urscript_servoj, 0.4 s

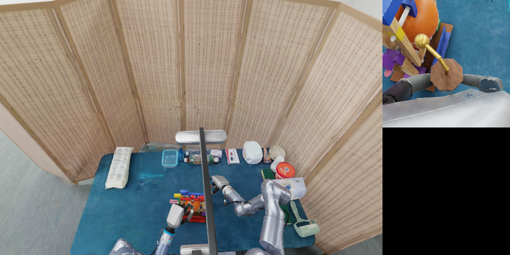R joints 72 -71 -3 -105 -25 53 -6, 445 -105 145, -10 68 -73, 99 17 2, 35, tips -12 97 121, -23 133 135, -28 81 85, -45 83 78, -63 85 72. L joints -31 -119 5 -74 95 103 18, 303 3 193, 29 -90 -33, 66 -5 75, 13, tips -6 95 114, 14 113 144, 16 84 79, 34 90 74, 51 88 66. Camera -97 30 1247, 69 -3 -72, -4 -100 0
servoj([1.2581, -1.2334, -0.0504, -1.8317, -0.4394, 0.9261, -0.1075]) # right
rq_move(169) # right
set_thumb([-0.012, 0.097, 0.121]) # right
set_index([-0.023, 0.133, 0.135]) # right
set_middle([-0.028, 0.081, 0.085]) # right
set_ring([-0.045, 0.083, 0.078]) # right
set_little([-0.063, 0.085, 0.072]) # right
servoj([-0.5459, -2.0816, 0.0794, -1.2989, 1.6497, 1.7967, 0.3214]) # left
rq_move(223) # left
set_thumb([-0.006, 0.095, 0.114]) # left
set_index([0.014, 0.113, 0.144]) # left
set_middle([0.016, 0.084, 0.079]) # left
set_ring([0.034, 0.090, 0.074]) # left
set_little([0.051, 0.088, 0.066]) # left

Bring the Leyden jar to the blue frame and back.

servoj([1.3015, -1.3636, -0.0298, -1.7616, -0.3476, 0.9737, -0.1381]) # right
rq_move(255) # right
set_index([-0.023, 0.132, 0.135]) # right
set_little([-0.063, 0.085, 0.073]) # right
rq_move(255) # left
